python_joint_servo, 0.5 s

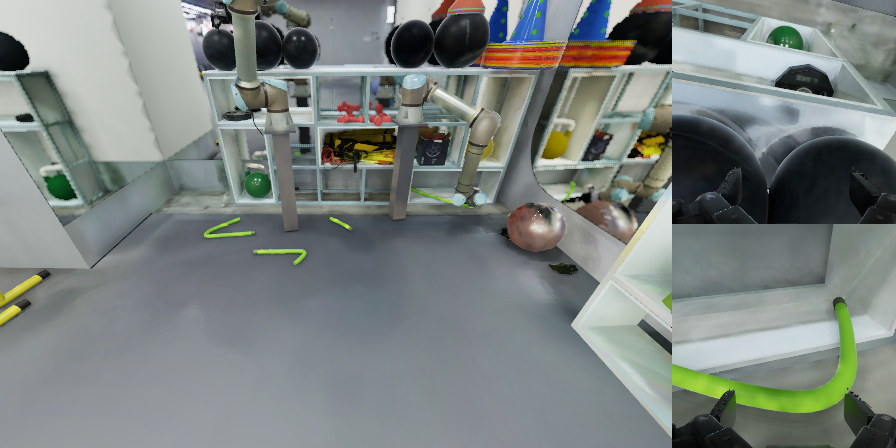R joints 316 22 71 -158 -36 61, -23 -891 50, 75 -40 -53, -47 -88 -1, 87. L joints 109 -115 106 -110 -100 18, 373 590 1046, 49 0 -87, 1 100 1, 88. Camera -1538 341 971, 83 -15 -54, -18 -98 -1
right.servo_j([5.507, 0.388, 1.238, -2.765, -0.632, 1.065])
right.gripper.move(0.087)
left.servo_j([1.902, -1.999, 1.851, -1.924, -1.738, 0.315])
left.gripper.move(0.088)

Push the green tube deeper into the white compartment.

right.servo_j([5.534, 0.443, 1.149, -2.751, -0.626, 1.090])
